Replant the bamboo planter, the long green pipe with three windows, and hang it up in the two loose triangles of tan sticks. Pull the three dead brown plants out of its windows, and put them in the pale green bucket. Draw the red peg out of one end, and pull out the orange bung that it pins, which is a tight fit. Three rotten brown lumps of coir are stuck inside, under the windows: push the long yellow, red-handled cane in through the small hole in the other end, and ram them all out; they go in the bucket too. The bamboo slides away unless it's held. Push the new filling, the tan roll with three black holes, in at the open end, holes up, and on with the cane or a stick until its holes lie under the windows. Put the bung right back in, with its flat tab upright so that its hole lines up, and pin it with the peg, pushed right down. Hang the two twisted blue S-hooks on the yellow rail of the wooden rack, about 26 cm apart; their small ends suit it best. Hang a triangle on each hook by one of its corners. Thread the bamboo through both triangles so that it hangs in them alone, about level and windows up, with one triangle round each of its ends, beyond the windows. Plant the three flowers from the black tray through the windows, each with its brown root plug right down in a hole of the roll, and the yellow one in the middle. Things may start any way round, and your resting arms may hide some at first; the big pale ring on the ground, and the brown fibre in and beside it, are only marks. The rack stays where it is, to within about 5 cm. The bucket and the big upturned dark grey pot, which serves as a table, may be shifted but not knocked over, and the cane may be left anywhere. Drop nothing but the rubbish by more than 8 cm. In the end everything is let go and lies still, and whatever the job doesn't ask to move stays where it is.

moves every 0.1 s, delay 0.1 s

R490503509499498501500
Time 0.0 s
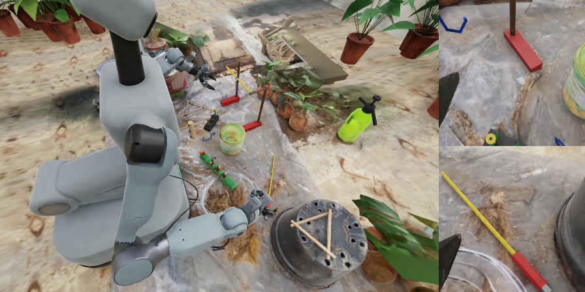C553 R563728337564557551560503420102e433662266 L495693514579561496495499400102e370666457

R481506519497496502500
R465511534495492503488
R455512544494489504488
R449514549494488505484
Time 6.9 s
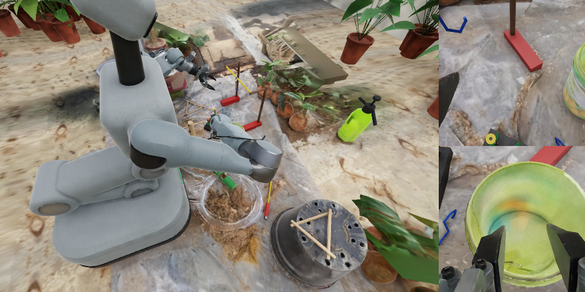C553 R516727447521578559595499468035e535634326 L495693514579561496495499400101e370666457

R470537438495502503500
R470535439496502502505
R471536438496502502505
R471536439496502503505e483515461
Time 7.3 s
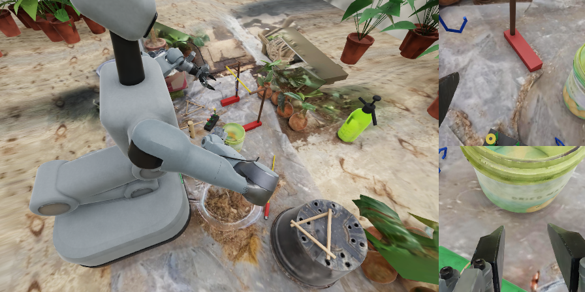C553 R505742422521581554594499465037e530641310 L495693514579561496495499400101e370666457

R473536439496502503500e481514461
R479527453496502503500
R484519467497501502500
R494507487
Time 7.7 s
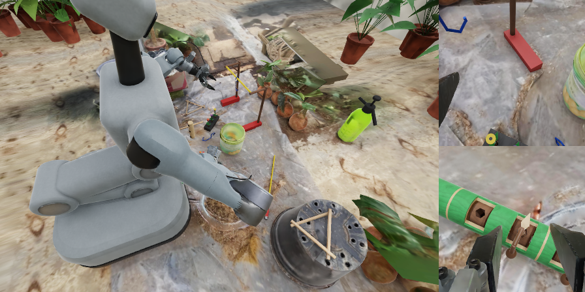C553 R497754402520585549593500463040e525645298 L495693514579561496495499400101e370666457

R497504493
hold
hold
R502507503
R503514507
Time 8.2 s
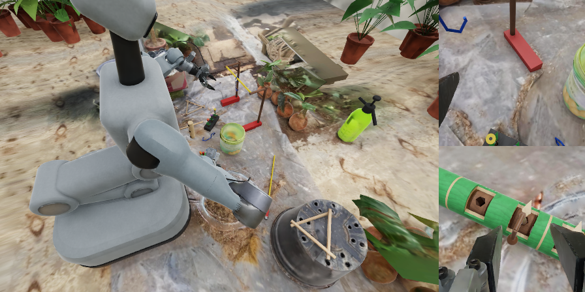C553 R495756400520585549593500463040e524646297 L495693514579561496495499400101e370666457

R504521511500500500490
R506525513500500500490
R506522511500501500488
R505517508500501500493
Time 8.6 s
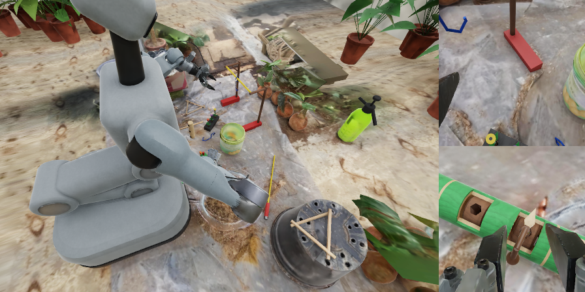C553 R497764404520585549593500462031e523650302 L495693514579561496495499400101e370666457

R502509504500500500470
R501503501499500500473
R499501501500500500484e497503497
R499500501500500500494e497503497
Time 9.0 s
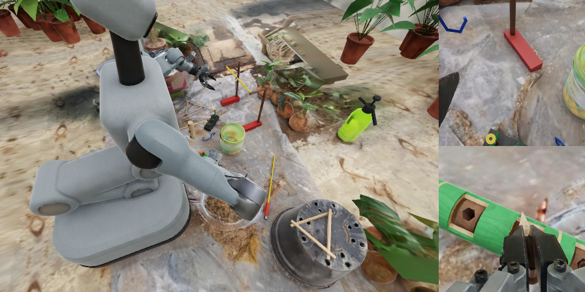C553 R498767406520585549593500462007e522652304 L495693514579561496495499400101e370666457

R500501499500500500494
R500500499500500500494
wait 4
R501487501
R502474502
